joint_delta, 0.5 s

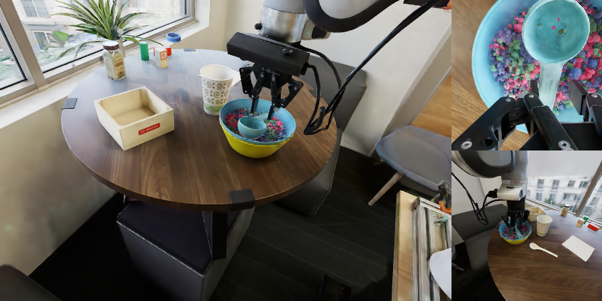R joints 0 3 5 -116 -1 119 94, 562 41 83, 0 -1 -100, 100 0 0, 39. Camera 413 519 393, 32 -67 -67, -85 -51 10

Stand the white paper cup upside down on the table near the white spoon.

R495356438369684650318548
